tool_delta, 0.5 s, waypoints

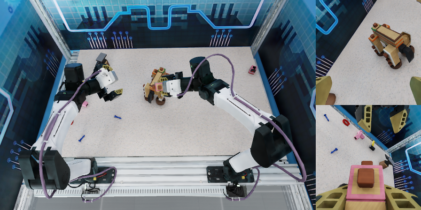R 1 674 473, -91 36 20, -11 -67 73, 31. L -195 681 511, 66 43 61, 45 42 -79, 92. Camera 933, -2 87 49, 100 2 0

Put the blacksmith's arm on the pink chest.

R491488472515509511486 L444473500504473447501
